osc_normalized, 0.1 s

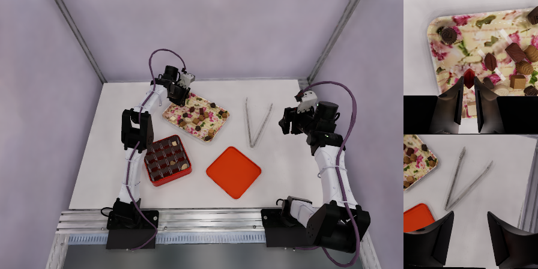R 331 -314 219, 83 23 -51, 26 -97 0, 61. L 557 127 55, 43 -37 -82, -63 -77 1, 20. Camera -158 17 966, 50 1 -87, -1 -100 -2

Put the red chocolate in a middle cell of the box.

[0.000, 0.000, 0.000, 0.000, 0.000, 0.000, -0.25, -0.127, 0.041, 0.045, 0.000, -0.001, 0.024, 0.81]
